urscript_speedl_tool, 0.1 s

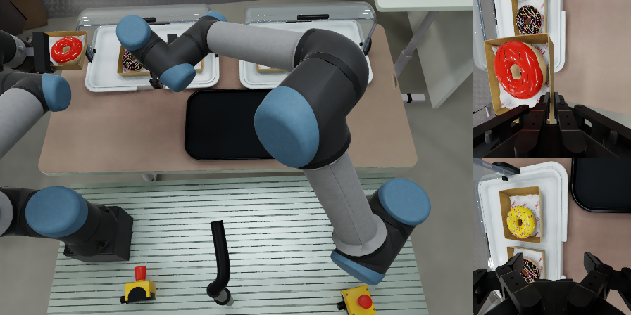R -250 827 683, -3 92 40, 4 40 -92, 85. L -547 750 631, -1 89 46, 2 46 -89, 7. Camera 975, -2 91 42, 100 2 0

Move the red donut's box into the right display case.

speedl(in_tool([-0.004, -0.004, 0.003, 0.00, 0.00, 0.00]), a=5) # right
rq_move(0) # right
speedl(in_tool([0.000, 0.000, 0.000, 0.00, 0.00, 0.00]), a=5) # left
rq_move(234) # left
